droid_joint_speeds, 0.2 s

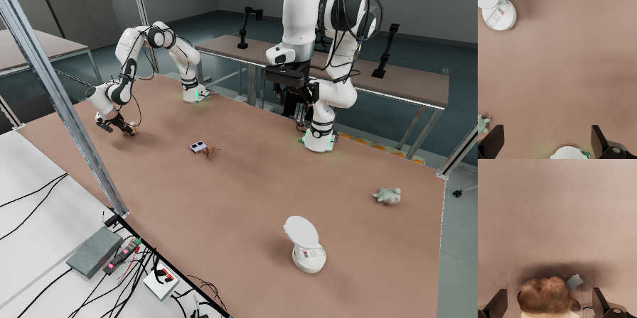R joints 2 42 1 -92 1 116 2, 598 -496 17, -31 0 -95, 1 -100 0, 89. L joints -2 -5 2 -91 3 80 2, 491 545 494, -13 4 -99, -4 -100 -4, 89. Camera 1178 814 892, -60 -44 -66, -59 81 0

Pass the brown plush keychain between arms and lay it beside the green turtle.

[0.00, -0.02, 0.00, -0.02, 0.01, 0.00, 0.02, 0.45, 0.00, 0.00, 0.00, 0.00, 0.00, 0.00, 0.00, 0.00]
